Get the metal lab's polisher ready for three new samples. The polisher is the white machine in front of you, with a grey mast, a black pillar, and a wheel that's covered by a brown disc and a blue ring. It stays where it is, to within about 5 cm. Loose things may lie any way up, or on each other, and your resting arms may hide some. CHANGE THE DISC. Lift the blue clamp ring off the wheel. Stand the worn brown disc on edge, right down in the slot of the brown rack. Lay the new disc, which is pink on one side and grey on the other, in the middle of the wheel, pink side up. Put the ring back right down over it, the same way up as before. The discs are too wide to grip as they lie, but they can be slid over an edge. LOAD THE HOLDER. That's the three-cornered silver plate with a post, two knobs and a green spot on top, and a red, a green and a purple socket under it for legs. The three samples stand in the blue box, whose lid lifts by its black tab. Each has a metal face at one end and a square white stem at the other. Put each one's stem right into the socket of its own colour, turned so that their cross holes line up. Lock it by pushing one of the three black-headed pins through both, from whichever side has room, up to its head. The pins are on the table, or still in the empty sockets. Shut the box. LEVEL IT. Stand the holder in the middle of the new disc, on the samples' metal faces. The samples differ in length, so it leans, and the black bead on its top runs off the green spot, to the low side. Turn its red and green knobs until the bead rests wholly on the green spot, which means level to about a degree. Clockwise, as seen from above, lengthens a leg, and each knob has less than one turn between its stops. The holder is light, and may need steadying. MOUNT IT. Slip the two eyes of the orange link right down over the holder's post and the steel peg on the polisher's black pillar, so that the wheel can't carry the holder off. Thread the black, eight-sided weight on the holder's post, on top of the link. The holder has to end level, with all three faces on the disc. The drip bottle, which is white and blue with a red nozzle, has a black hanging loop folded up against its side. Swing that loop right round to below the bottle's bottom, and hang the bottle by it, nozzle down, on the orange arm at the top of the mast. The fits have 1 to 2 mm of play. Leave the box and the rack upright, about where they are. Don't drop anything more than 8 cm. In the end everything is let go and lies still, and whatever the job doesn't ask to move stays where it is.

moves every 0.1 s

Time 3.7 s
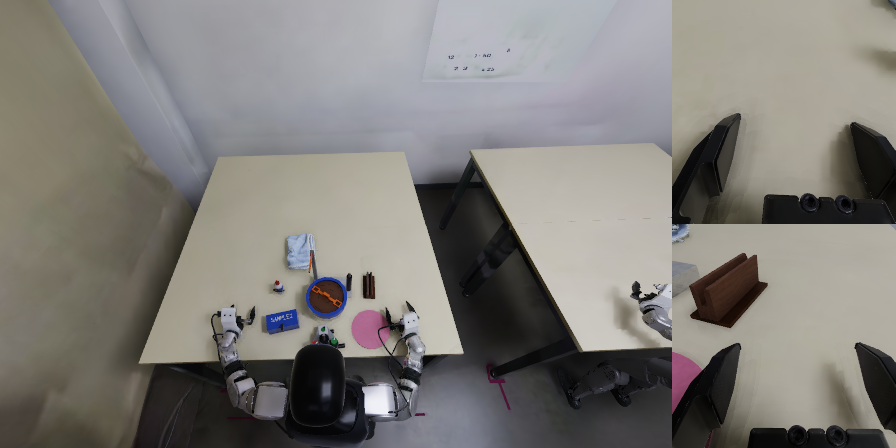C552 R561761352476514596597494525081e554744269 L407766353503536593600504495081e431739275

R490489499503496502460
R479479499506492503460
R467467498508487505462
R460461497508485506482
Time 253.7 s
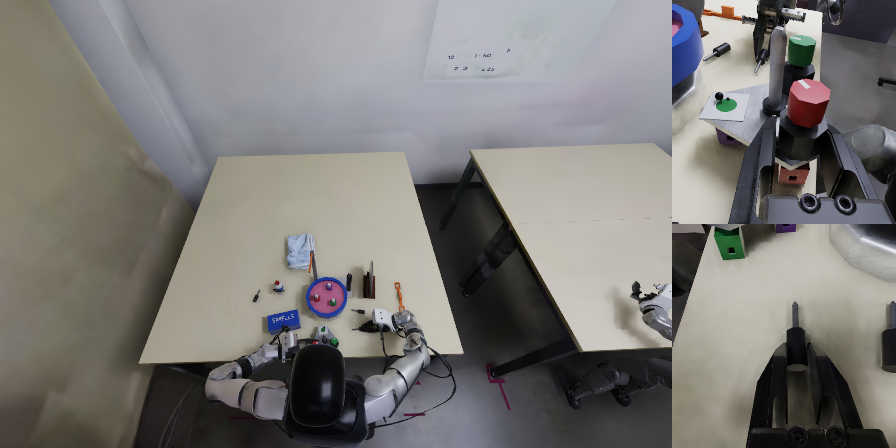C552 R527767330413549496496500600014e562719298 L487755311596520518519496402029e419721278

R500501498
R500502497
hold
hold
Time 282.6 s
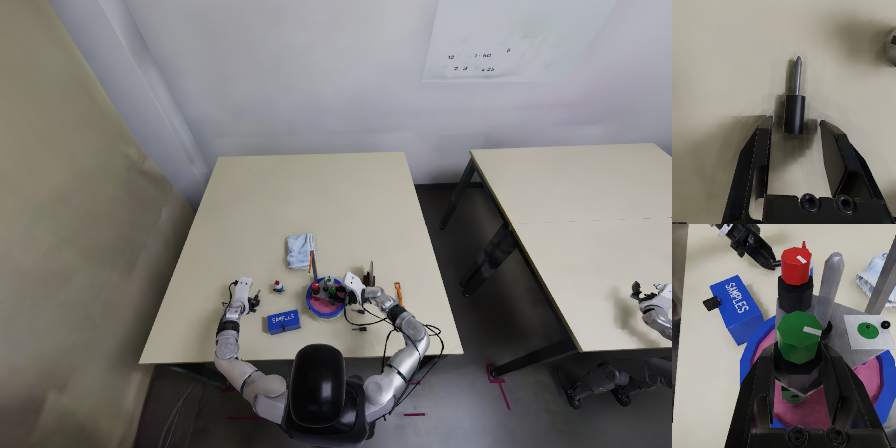C552 R496733351409536521526509596029e559700305 L418766359515582555597498476034e424711295

L499505507
L499502505
L498500503
hold
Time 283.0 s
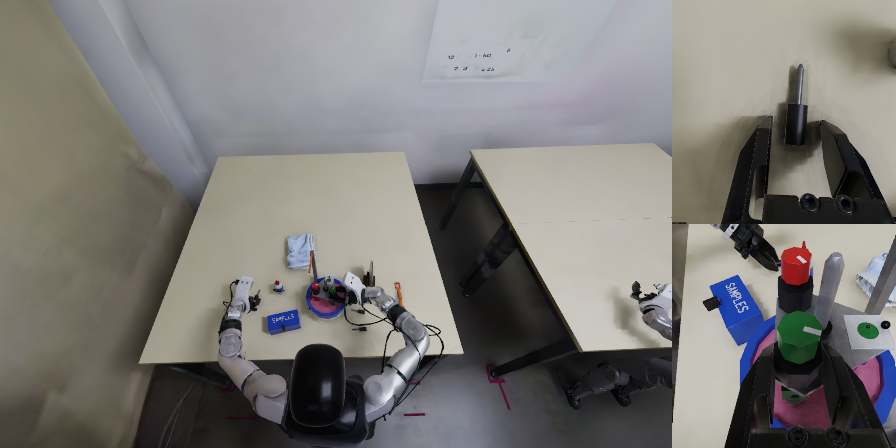C552 R496733351409536521526509596029e559700305 L418767361515582556597499476034e426712297

hold
hold
hold
hold
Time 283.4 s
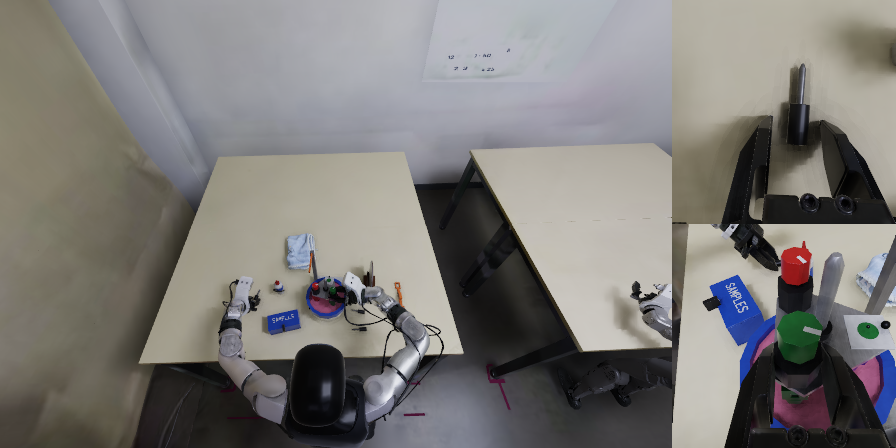C552 R496733351409536521526509596029e559700305 L418767361514582556597499476034e426712297

hold
hold
L500500500501501500466
L501500500501501500466
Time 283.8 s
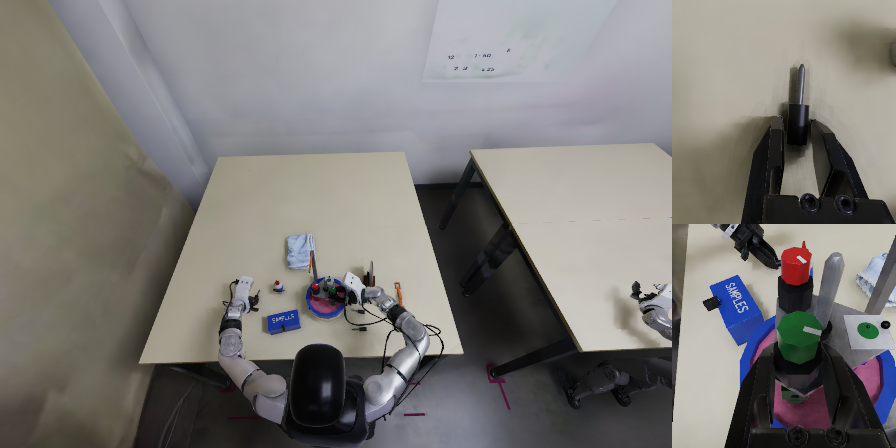C552 R496733351409536521526509596029e559700305 L418767361514582556597499476017e426712297

L500500500501500500480
L500501500500500500487
L499501499500500500487
L499501499500500500487
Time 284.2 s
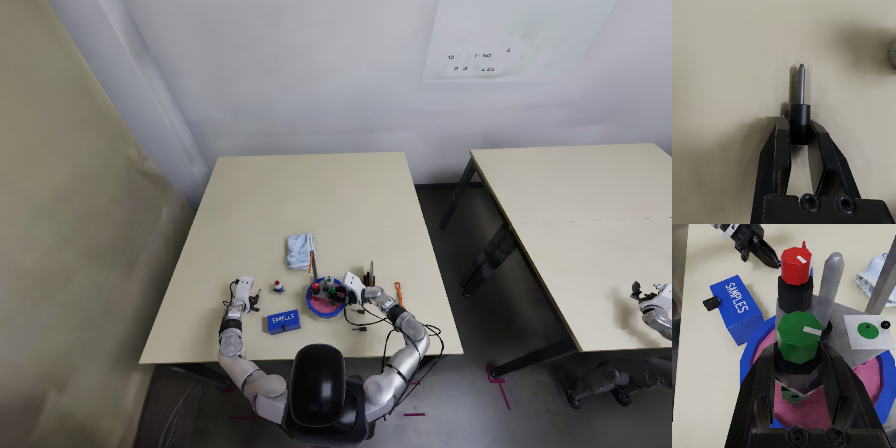C552 R496733351409536521526509596029e559700305 L418767361515582556597499475014e426712297

hold
hold
hold
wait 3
L499496499
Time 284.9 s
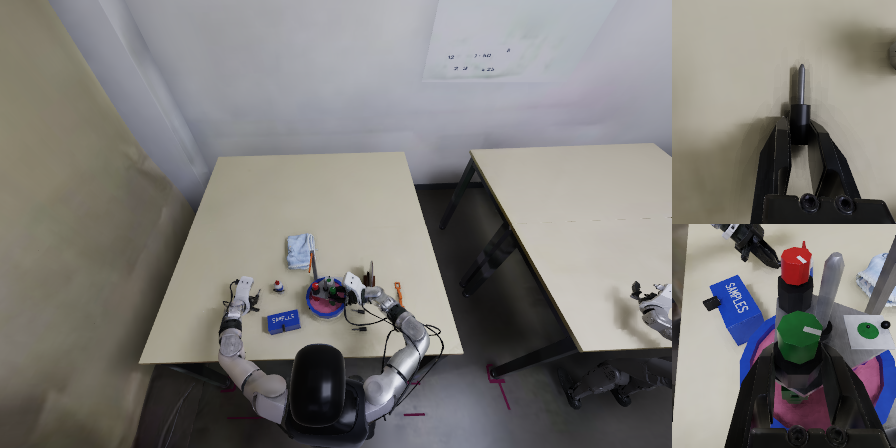C552 R496733351409536521526509596029e559700305 L418767361515581556597500475014e426712297

L499491499
L505477505504508503490
L511464513510517507490
L519456517515526511490
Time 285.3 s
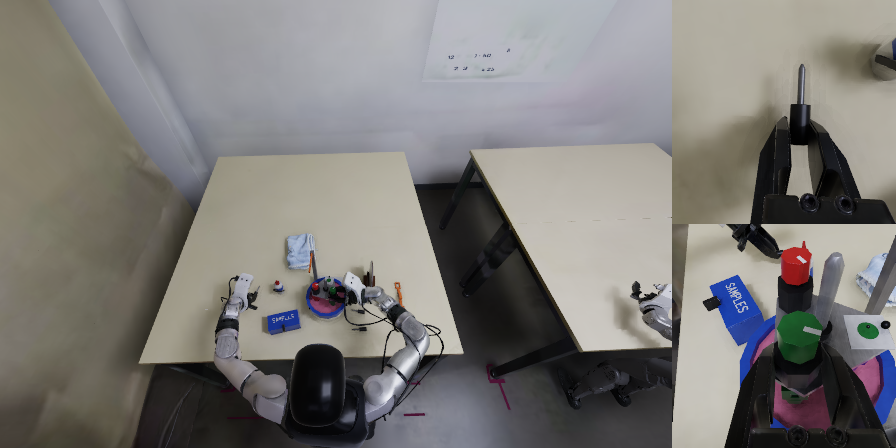C552 R496733351409536521526509596029e559700305 L419759363516579559594507465014e424709296

L523456517517531513490
L527456516518533514490
L528456514519533514490
L530458510519533514490
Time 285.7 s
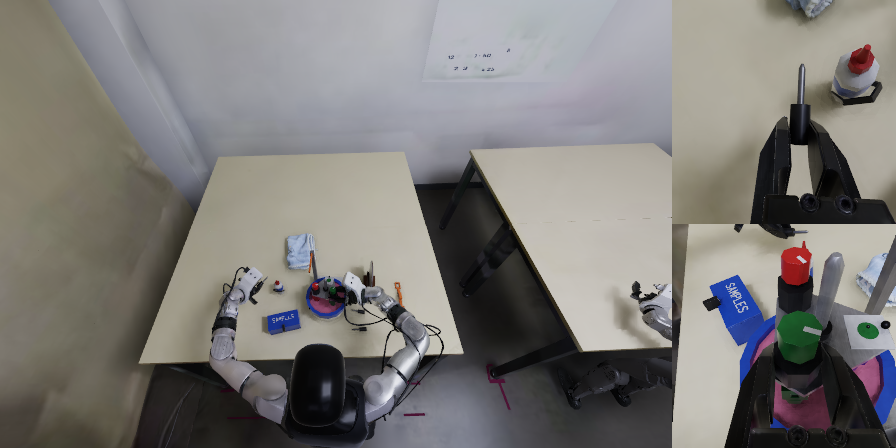C552 R496733351409536521526509596029e559700305 L427745368529570565572529437014e423704295

L533460507520533514490
L536464503520533514490
L537467500520534514490
L541473495518535513490
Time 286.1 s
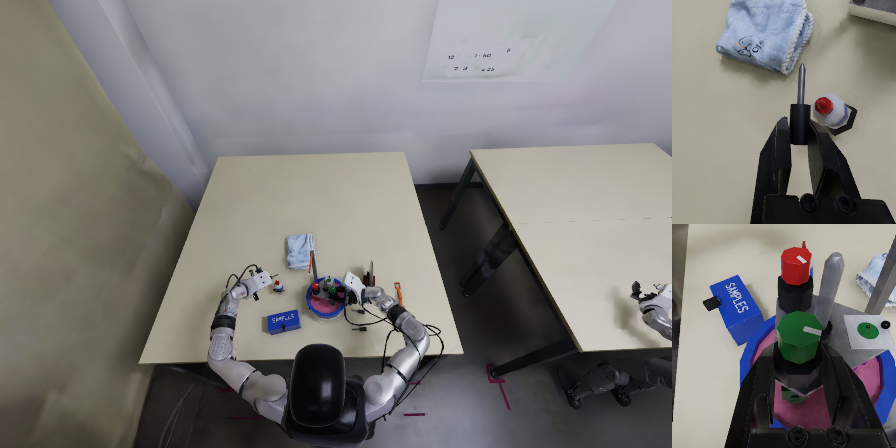C552 R496733351409536521526509596029e559700305 L437736368541564565541551424014e423702294

L544477492518535511490
L545487487514534509490
L547494485512534507490
L548507482506533505490
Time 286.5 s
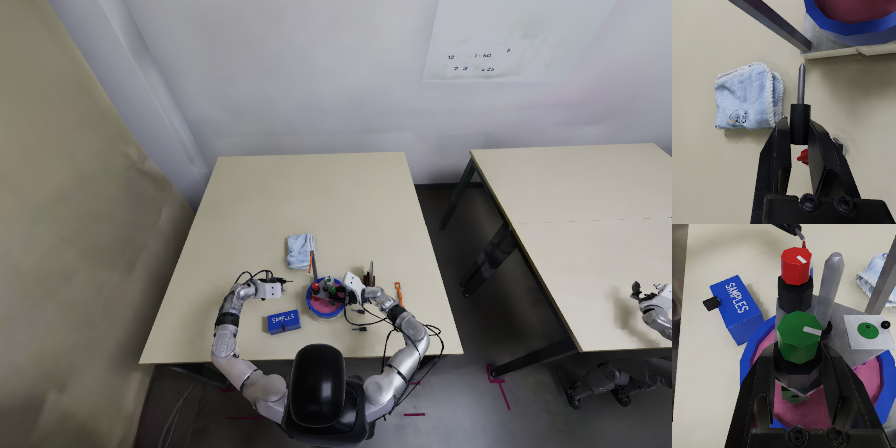C552 R496733351409536521526509596029e559700305 L454734363561561551497566425014e425704297

L548517480501531504490
L538519484498520502490
L527519489496509501490
L514511495497502500490
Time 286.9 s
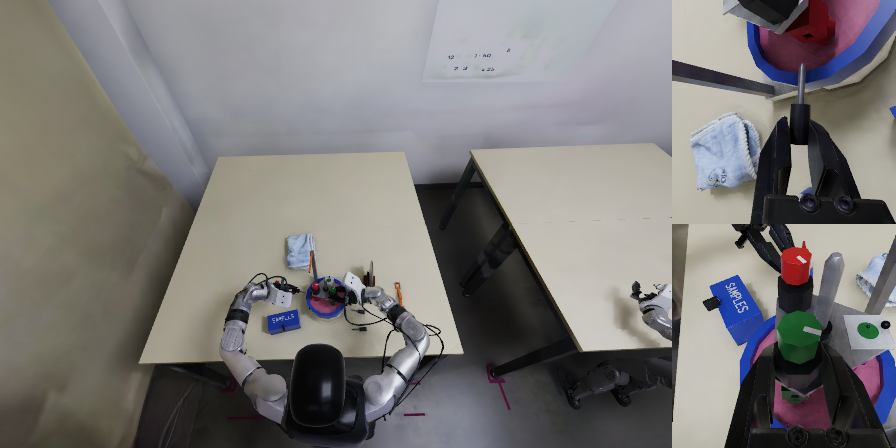C552 R496733351409536521526509596029e559700305 L464741358568565535478563425014e428707301

L511503498e501506500
L506498501
L505494502
L505492503502501498490
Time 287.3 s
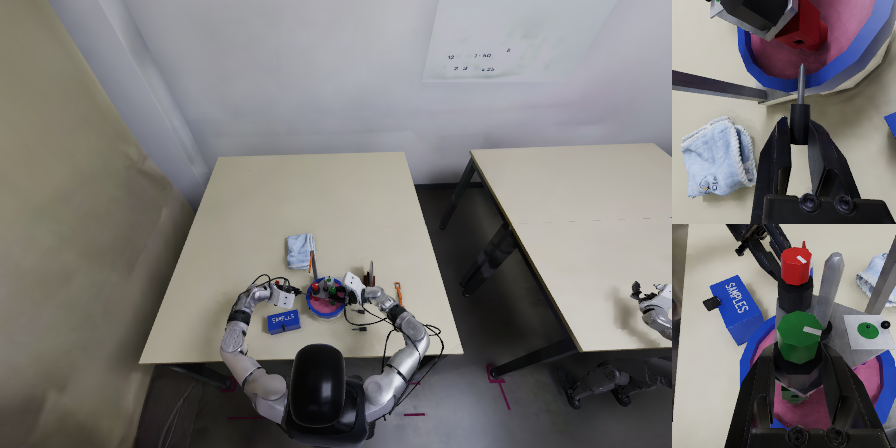C552 R496733351409536521526509596029e559700305 L466743357568566534478562424014e428708301

L504494502
L504494502
L504494502
L504494502
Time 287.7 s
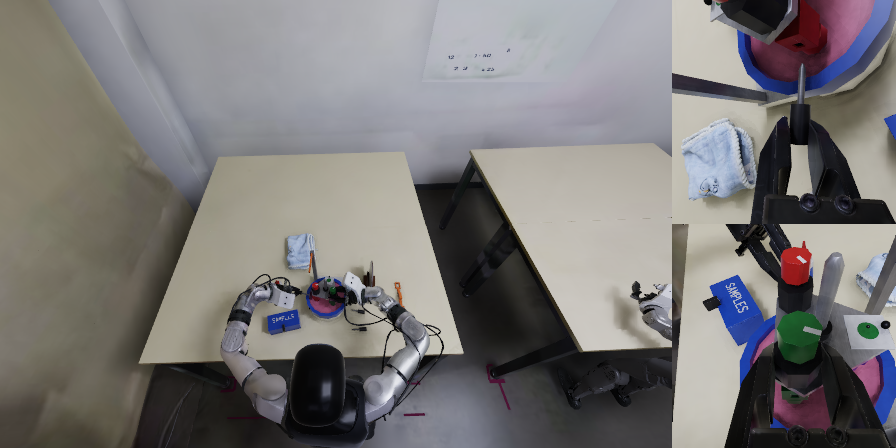C552 R496733351409536521526509596029e559700305 L466743357568566533477562425013e428708301

L503494502
L503495502
L503495502
L503495502
L503495502
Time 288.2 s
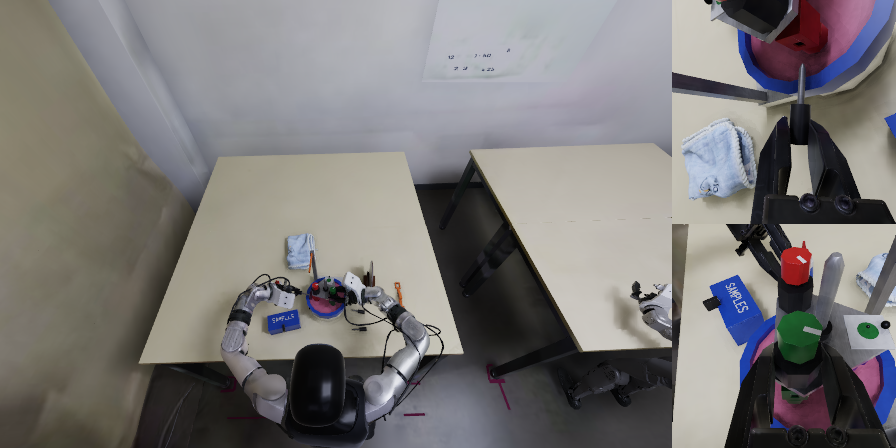C552 R496733351409536521526509596029e559700305 L466743357568566533477562425013e428708301

L503495501
L503495501
L503495501
L502495502
L502495502
L502495502
L503495502
L503494502
L503495501
L503495501
L502495501
L502495502
L502495502
L502495502
L502495502
L502495501
L505497502501499499490
L507499502
L505500502
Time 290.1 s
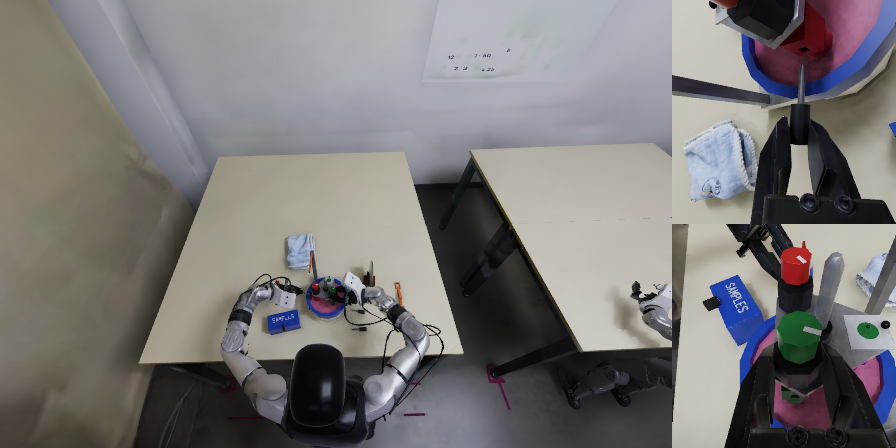C552 R496733351409536521526509596029e559700305 L467742358568565534478562425013e428708301

L505502501501499500490
L507502500
L508502499
L506501499
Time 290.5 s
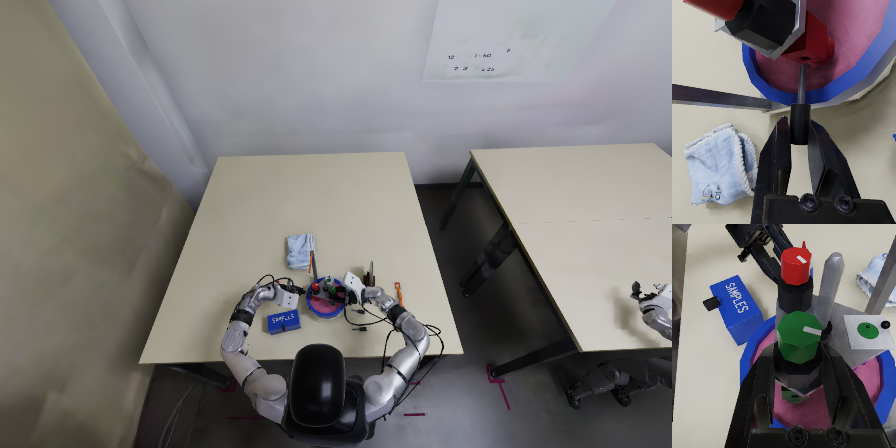C552 R496733351409536521526509596029e559700305 L469743358568564535478563425013e428708301

L507501498
L508500498
L506500499
L506499499
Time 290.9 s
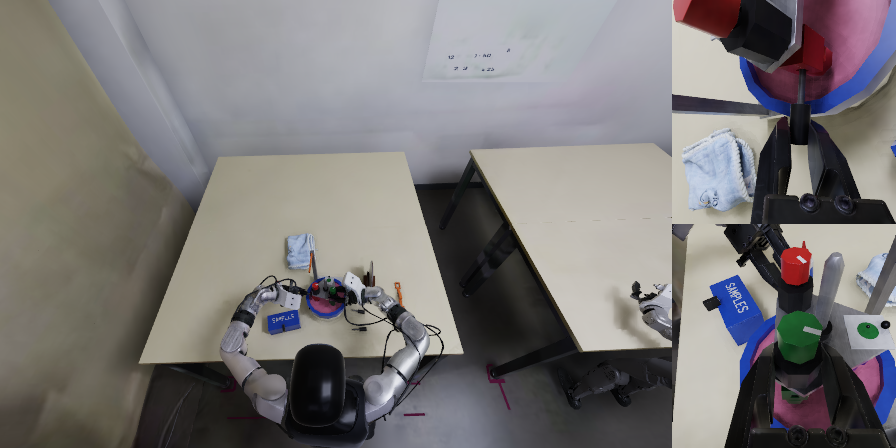C552 R496733351409536521526509596029e559700305 L471743357568565535478563425013e428708300

L507499499
L508499499
L510499498
L513499497
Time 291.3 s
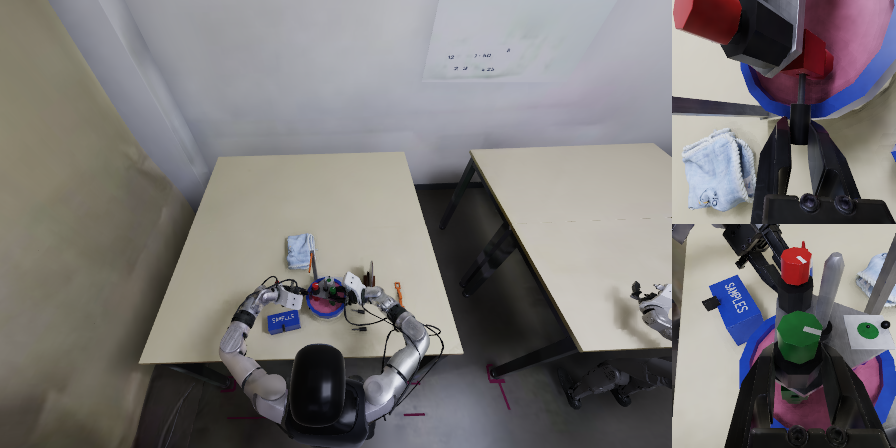C552 R496733351409536521526509596029e559700305 L473744357567565536480563425013e428708300

L512499497
L511499498
L511499498
L510499498
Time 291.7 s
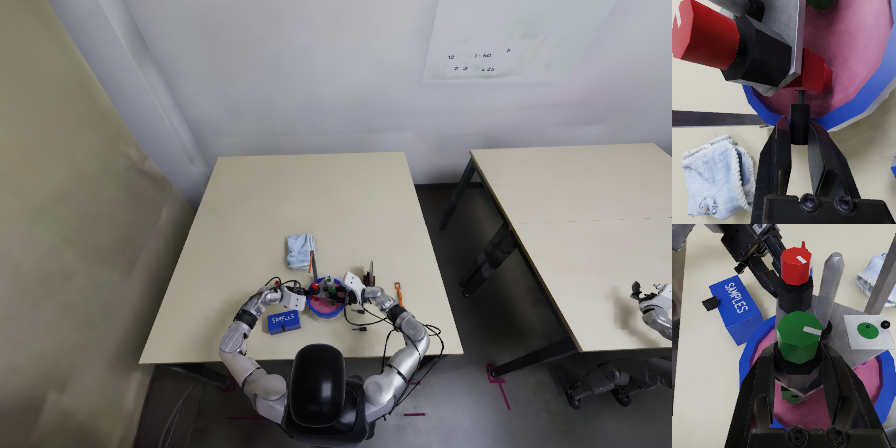C552 R496733351409536521526509596029e559700305 L475744356567565536480563425013e428708300

L511499498
L512499497
L513499497
L500500500500500500490
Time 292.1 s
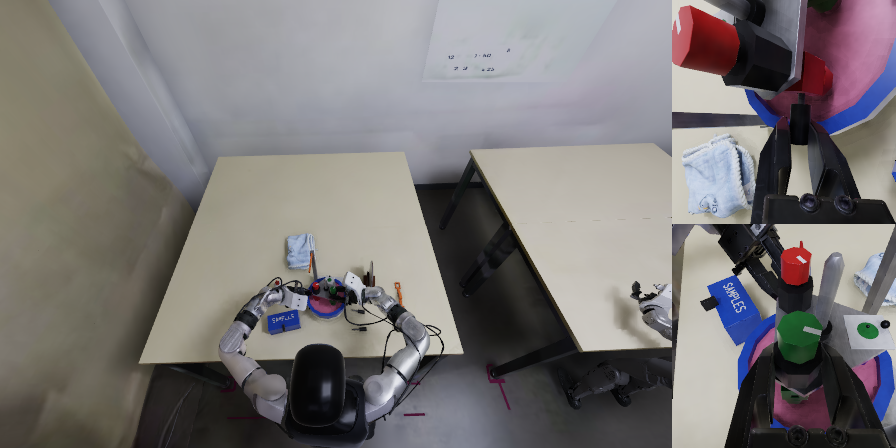C552 R496733351409536522527508596029e559700305 L476744356566565537481563424013e427707300

L500500500
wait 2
L502500499
L504500498
L506500498
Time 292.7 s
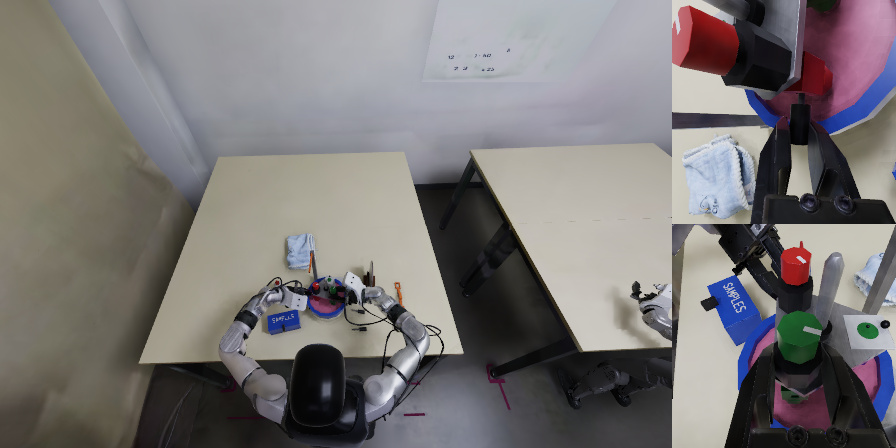C552 R496733351409536522526508596029e559700305 L476744356566565537480563425013e428707300

L508500498
L511500497
L513500497500501498490
L500500500500500500490
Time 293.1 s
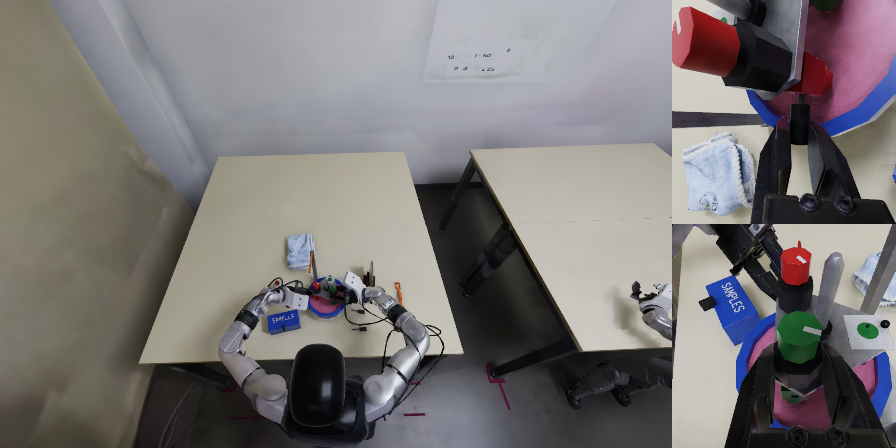C552 R497733352409536523527508596029e559700305 L476744357565566538482562424013e427707300

R499500498 L500500500
R499500498
R499500498
R499500498
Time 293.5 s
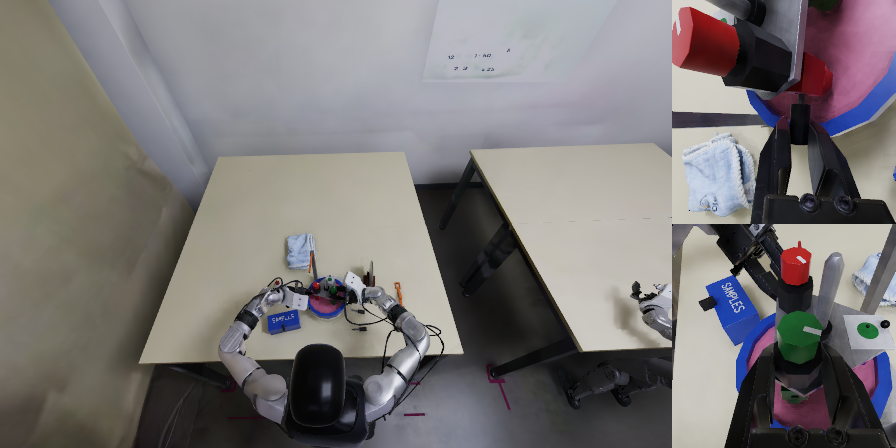C552 R497733352409536523527508596029e559700305 L476744357565565538481563424013e427707300

R499500498 L499500500
R499500498 L496500501
R499500498 L493500502
L491500502
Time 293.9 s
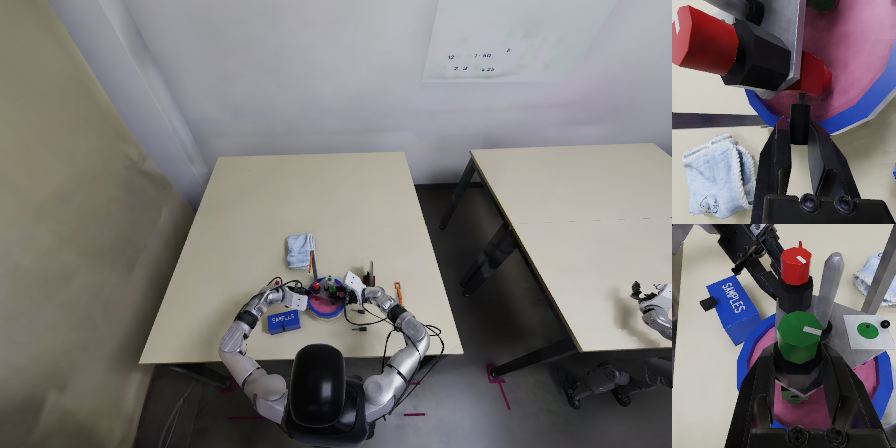C552 R496733352409536522527508596029e559700305 L475744357566565537480563425013e428707300

L489500503
L488500504
L490500503
L490500503499497499490
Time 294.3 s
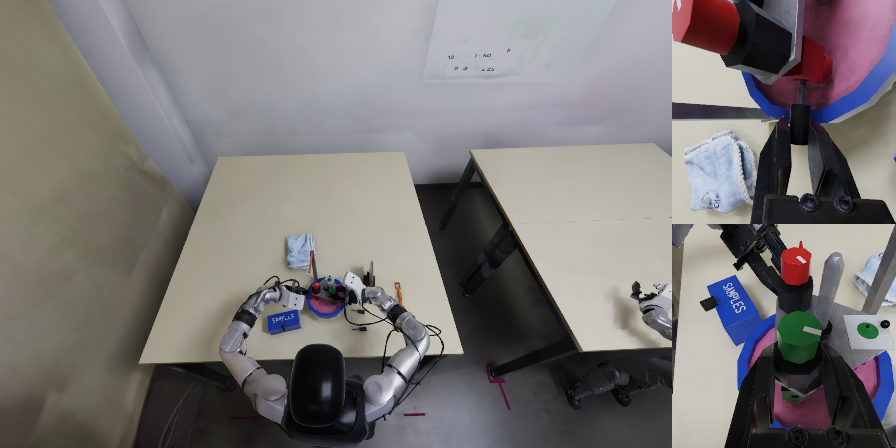C552 R496733351409536522527508596029e559700305 L473743357566566536479563425013e428707300

L490500503499497499490
L490500503
L489500504
L489500504
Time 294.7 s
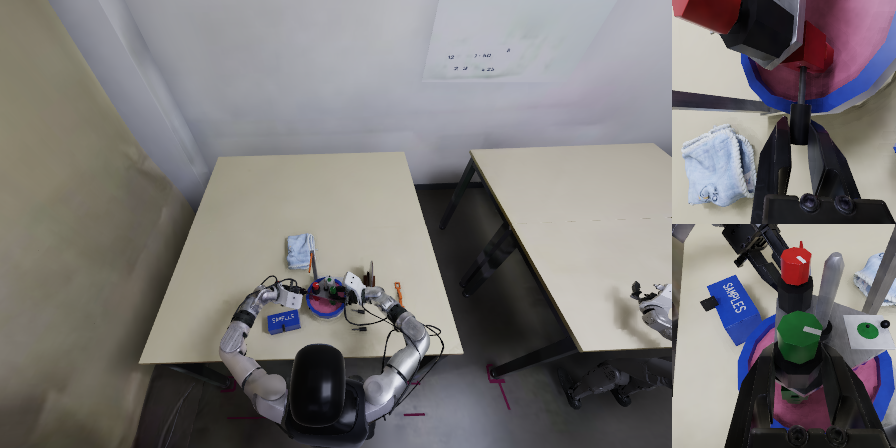C552 R496733351409536522527508596029e559700305 L470744358565566537480562424013e428708300

L492499503
L498498501
L500497501
L500498501
L500497501
L500497501
L500498501
L499497501
L500498501
L500498501
L499497502
L499497502
L500497501
L500497501
L500497501
L499497502
L500497502
L500497501
L500497501
L500497501
L499497502
L499497502
L499497502
L500497501
L500497501
R500501501499500500514 L500497501
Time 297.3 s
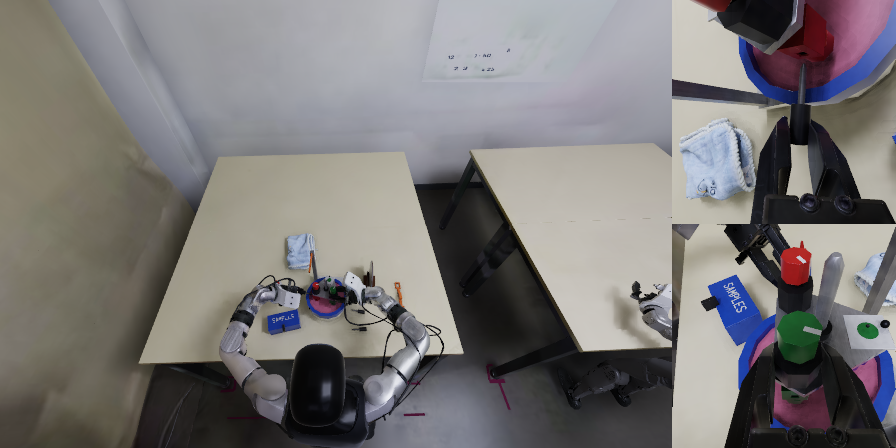C552 R496733351409536522526509596029e559700305 L469744358565567537480561424014e428708300

R500501501499500500509 L500497502
R500500501499500500507 L499498502
R500500503 L499498501
R500500503 L500498501
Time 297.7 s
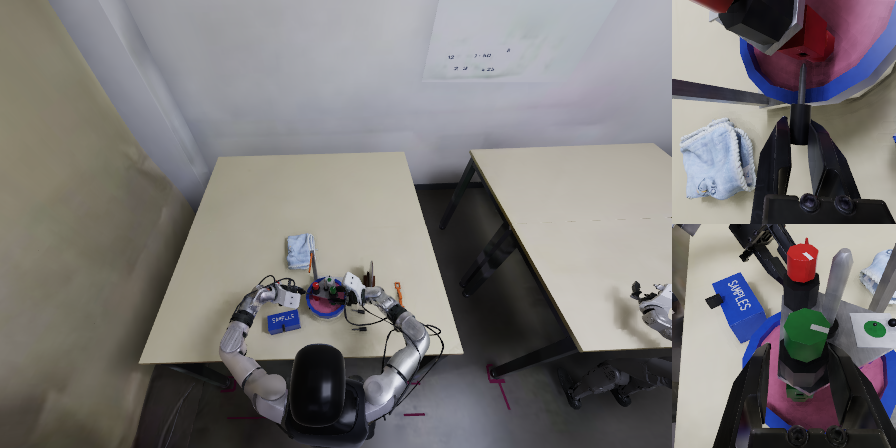C552 R496734350409537520525510596038e559700305 L469744358565566537480562424014e428708300

R500499503 L500498501
R500500503 L499498501
R500500503 L500498501
R500499503 L500498501
R500500503 L499498501
R500500503 L499498501
R500500503 L500498501
R500500503 L500498501
R500500503 L499498501
R500500503 L499498502
R500500503 L499498502
R500499503 L499499501
R500500503
R500500503 L500498501
R500499503 L500498501
R500500503 L500498501
R500500503 L500498501
R500500503 L499498502
R500499503 L499498502
R500500503 L500498501
R500500503 L500498501
R500499503 L500498501
R500500503 L500498501
R500500503 L500498501
R500499503 L500498501
R500500503 L499498501
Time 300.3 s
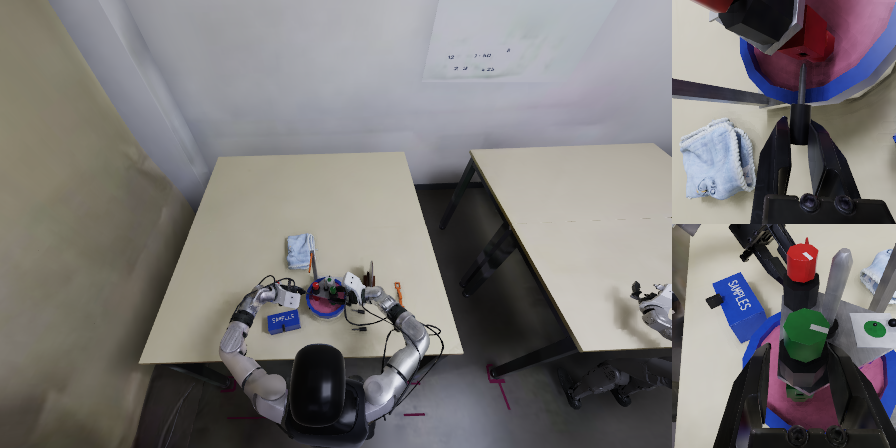C552 R496734350409537519525510596037e559700305 L469744358565566537481562424014e428708300

R500500503501502500463 L500498501
R500500503501502500463 L500498501
R500500501500501500472 L499498501
R500499502500501500472 L500498501
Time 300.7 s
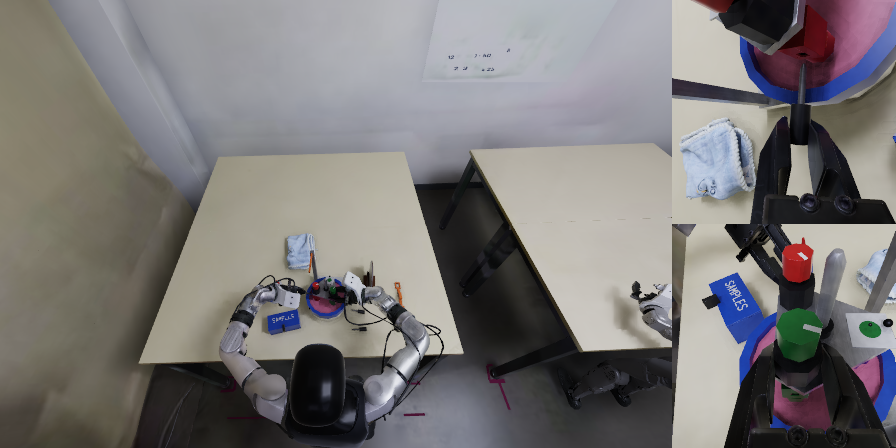C552 R496734351409537521526509596029e559700305 L469744358565566537481562424014e428708300

R500499502500501500472 L499498501
L499498501
L499498501
L499498502
L499498501
L500498501
L500499501
L500499501
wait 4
L501499502500503497490
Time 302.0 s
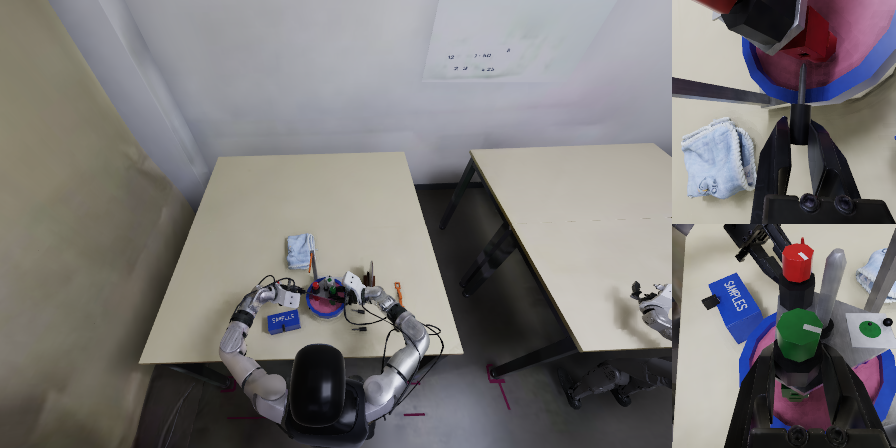C552 R496734351410537521526510596029e559700305 L469744358565566537481562424014e428708300

L502499502499506495490
L503499501499506496490
L503499499500503498490
L506500497
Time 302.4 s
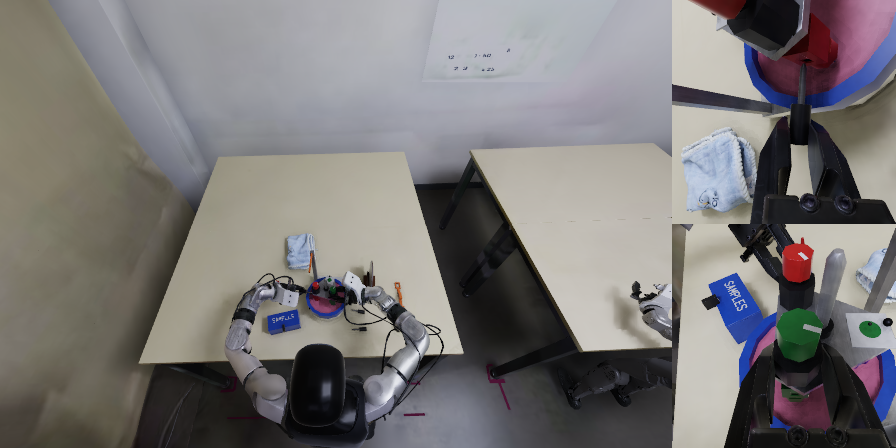C552 R496734351410537521526510596029e559700305 L470743359570563533480562424014e430710302

L508500497
L506501498
L508500497
L510500496
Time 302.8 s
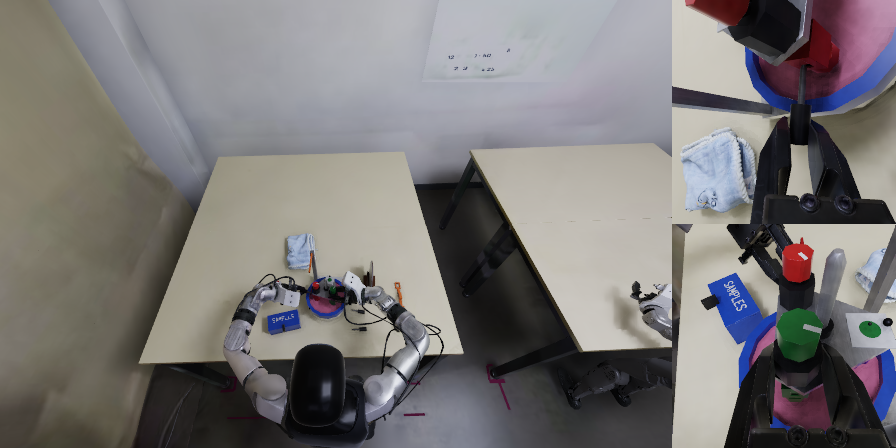C552 R496734351410537521527510596029e559700305 L471743359569563535482562424014e430709302

L511500496
L514500495
L514499497
L511499498
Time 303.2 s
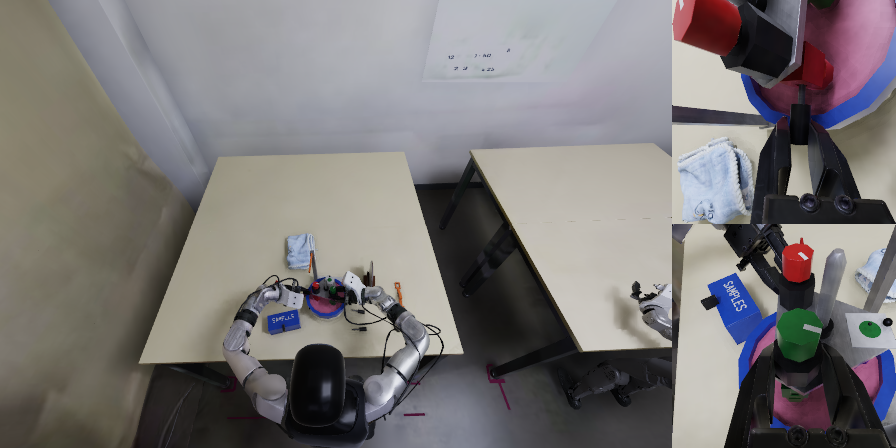C552 R496734351410537521527510596029e559700305 L474744357570563533481562424014e429709301

L509499498
L510499497
L509498498
L510499498
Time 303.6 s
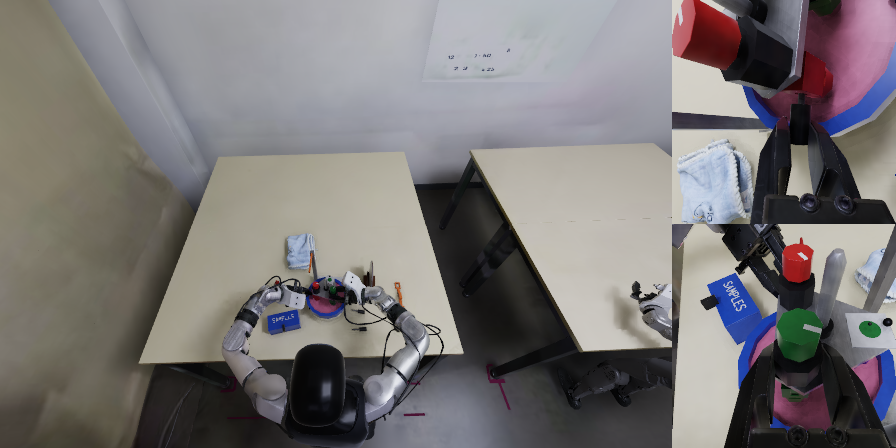C552 R496734351410537522527510596029e559700305 L476744357570563534481562423014e429709301

L513499497
L513499497
L511499497
L513499496
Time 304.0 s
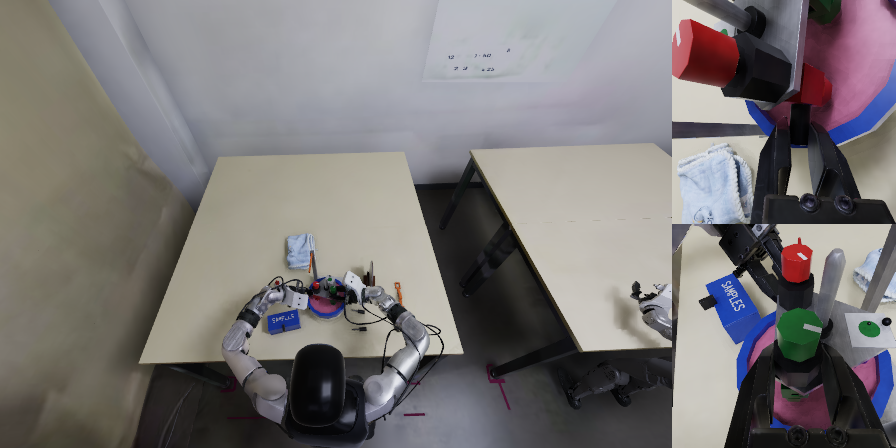C552 R497734352410537522527509596029e559700305 L478744357569563535482562423014e429709301

L513499496
R499500498 L500500500500500500490
R498501498 L500500500
R498500498
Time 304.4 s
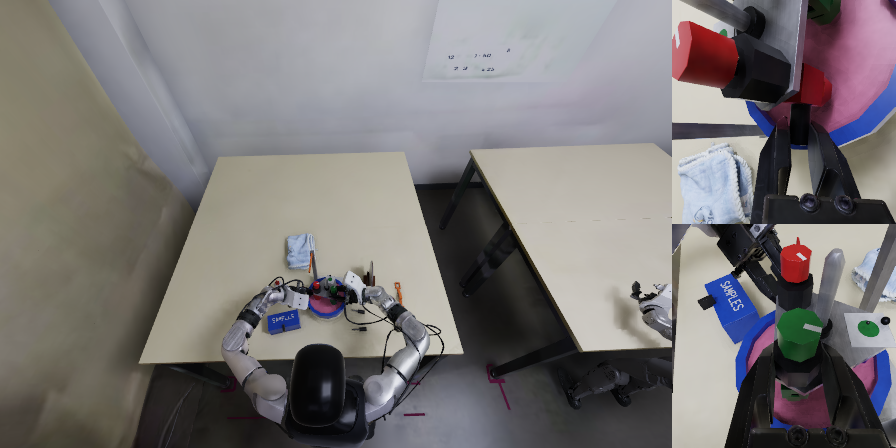C552 R497734352410537523528509596029e559700305 L478744357569563535482562424014e429708301

R498500498
R498501498 L502500499
R498500498 L502500499
R498500498500499500515
R498501498500499500515
R498500498500499500513
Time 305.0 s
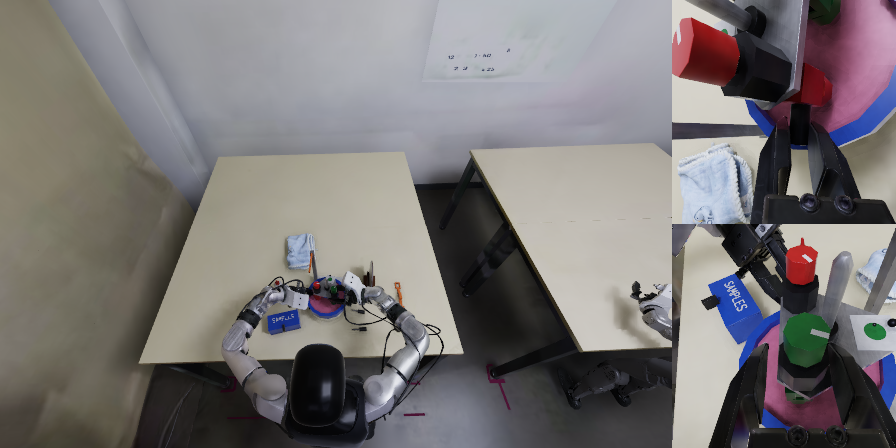C552 R496734351410537521526510596042e559700305 L478744357569563535482562423014e429708301

hold
hold
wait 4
R504499500
R506498499
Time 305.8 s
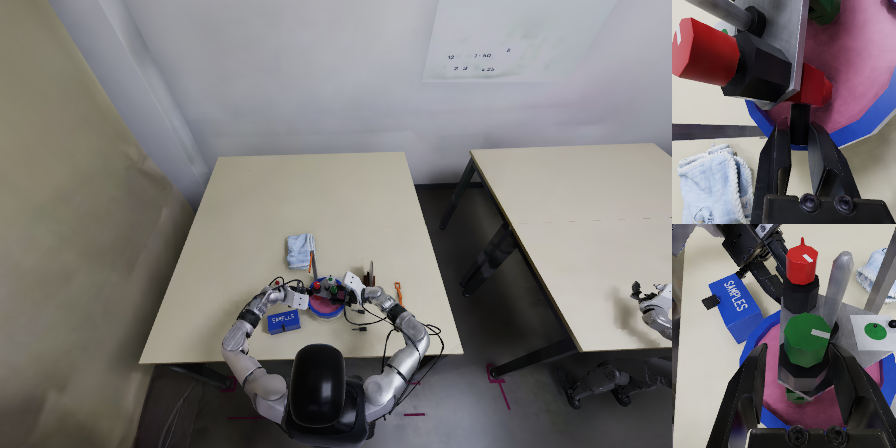C552 R496734351410537521527510596043e559700305 L478744357569563535482562424014e429708301

R517492496
R526486493
R535499485502495498500
R537516478503490496500
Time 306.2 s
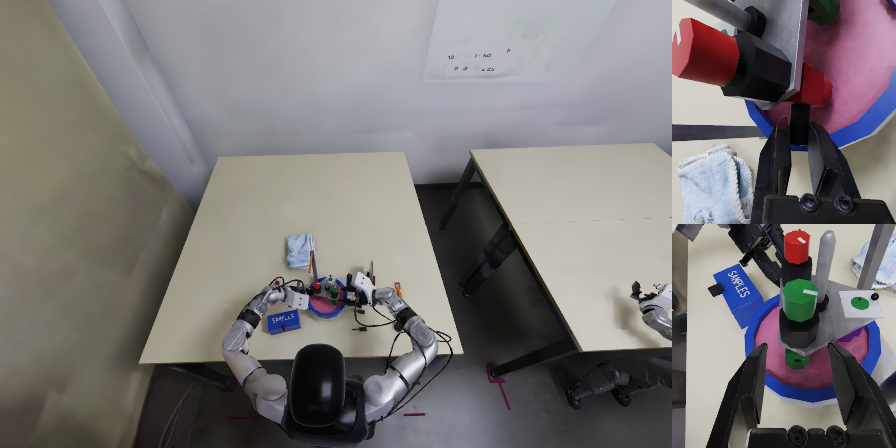C552 R507733348410539519525511596043e564699300 L478744357569563535482562424014e429708301

R539534474504487494500
R542540474504487493500
R542543474505486492500
R542544475506486491500
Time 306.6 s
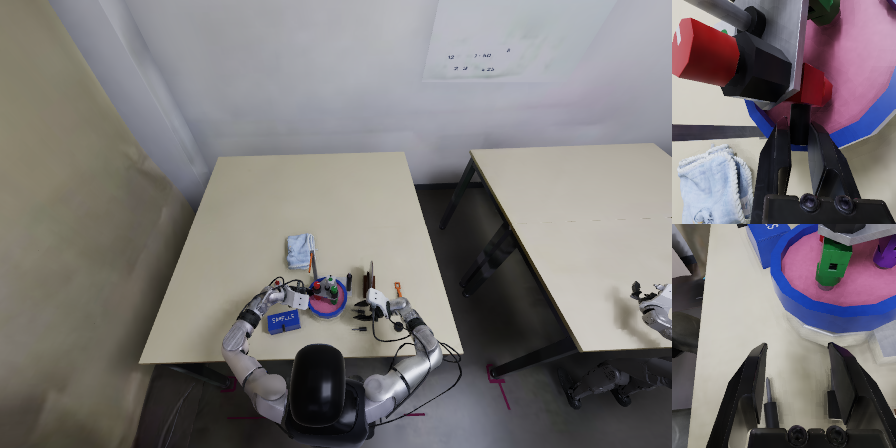C552 R520748338411545506511508599043e567704297 L478744357569563535482562424014e429708301

R537539478505488492500
R533534481505489493500
R525524487504492495500
R519518491503494496500
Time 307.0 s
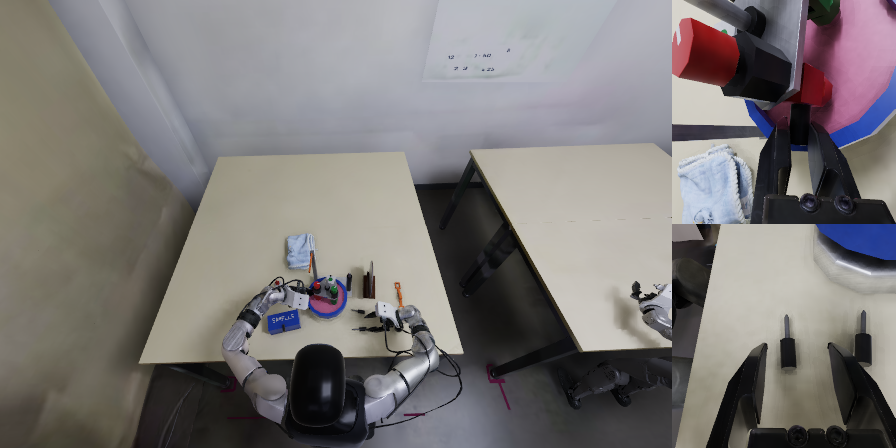C552 R530759331414551497499504600043e566711296 L478744357569563535482562424014e429708301

R512509495502497497500
R508505497
R507504498502499499500
R508506496
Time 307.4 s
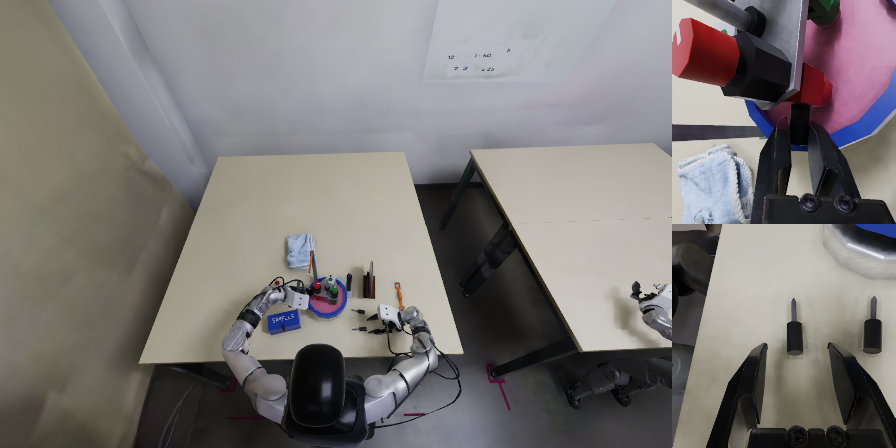C552 R532761330415552496497503600043e566713296 L478744357569563535482562424014e429708301

R506504498
R504501500
R503500501
R502500500
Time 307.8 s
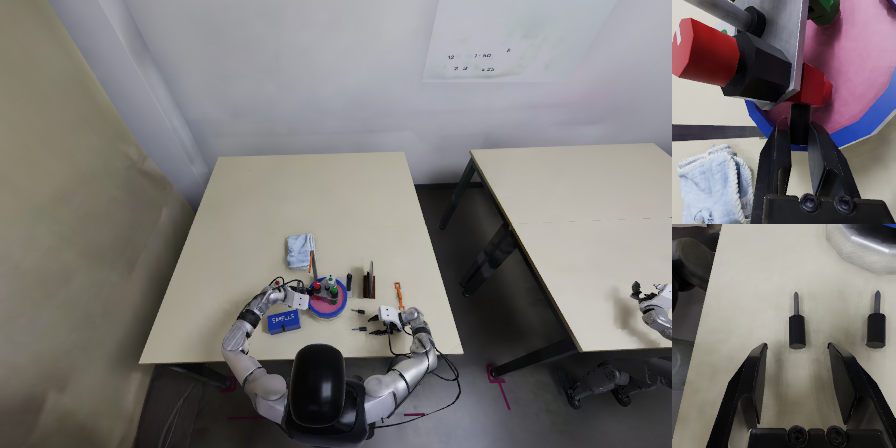C552 R533762330415553495496502600043e566714296 L478744357569563535482562424014e429708301

R502500500
R502500500
R502500500
R502500500
R502500500
R502500500
R502500500
R502500500
R502500500
R502500500
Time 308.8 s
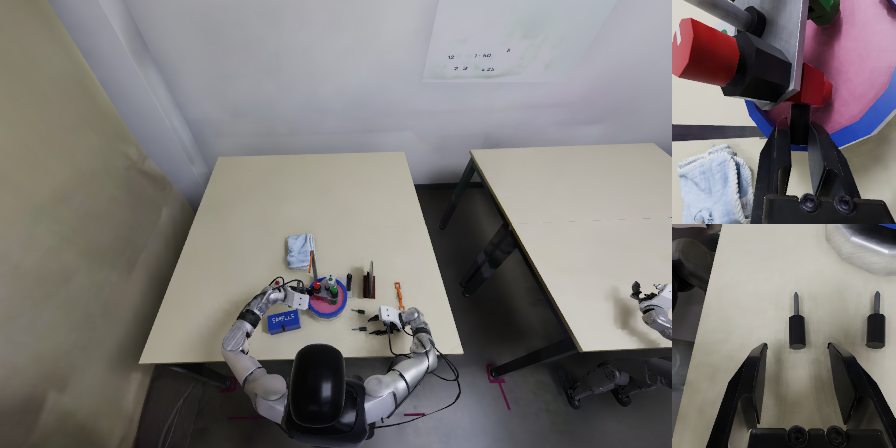C552 R533762330415552496496502600043e566714296 L478744357569563535482562424014e429708301

R502500500
hold
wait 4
R496504500500499499492
R492508500500500499492
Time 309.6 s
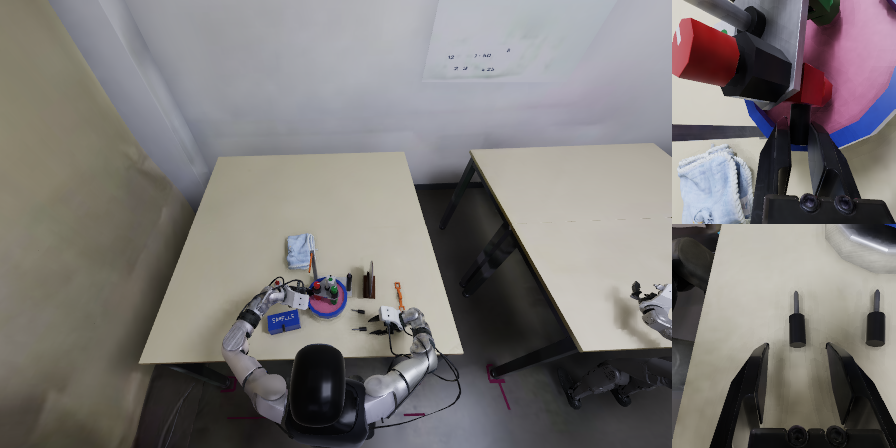C552 R533762330415552496497502600038e566714296 L478744357569563535482562424014e429708301

R490510499500499499495
R489510498
R490509498
R492507498
